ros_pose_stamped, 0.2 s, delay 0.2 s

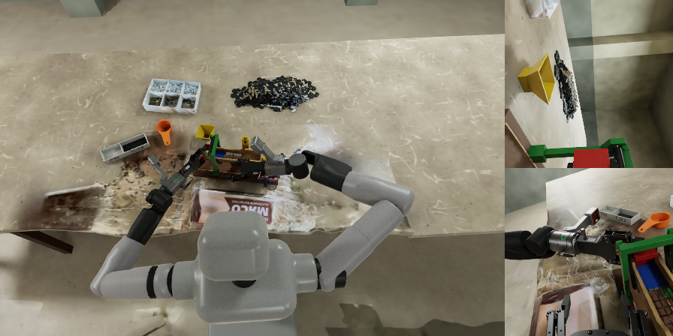R 404 39 171, 15 93 -34, 94 -25 -25, 63. L 519 156 120, 77 -63 -4, -1 -7 100, 46. Camera -122 -22 1145, 48 -1 -88, -5 -100 -1
right_pose: {position: {x: 0.4037, y: 0.0392, z: 0.1705}, orientation: {x: -0.689, y: -0.442, z: -0.384, w: 0.427}}
right_gripper: {position: 0.0633}
left_pose: {position: {x: 0.5194, y: 0.1558, z: 0.1200}, orientation: {x: 0.658, y: 0.291, z: 0.314, w: 0.619}}
left_gripper: {position: 0.0463}

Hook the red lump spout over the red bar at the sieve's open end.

right_pose: {position: {x: 0.4036, y: 0.0393, z: 0.1706}, orientation: {x: -0.689, y: -0.442, z: -0.384, w: 0.427}}
right_gripper: {position: 0.0636}
left_pose: {position: {x: 0.5199, y: 0.1563, z: 0.1141}, orientation: {x: 0.658, y: 0.292, z: 0.314, w: 0.619}}
left_gripper: {position: 0.0008}
